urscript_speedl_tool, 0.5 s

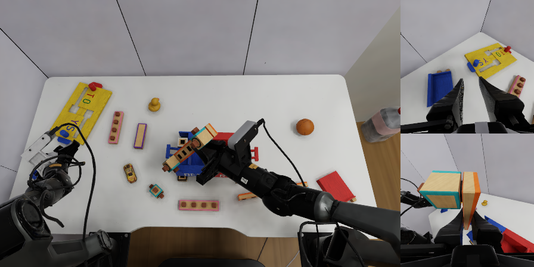R -25 585 226, -78 18 60, 62 35 70, 15. L -479 750 265, -47 62 63, 69 -20 70, 34. Camera 854, -3 92 40, 100 4 0

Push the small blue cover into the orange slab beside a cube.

speedl(in_tool([0.000, 0.000, 0.000, 0.00, 0.00, 0.00]), a=5) # right
rq_move(255) # right
speedl(in_tool([-0.042, -0.111, -0.004, 0.25, -0.02, 0.04]), a=5) # left
rq_move(172) # left
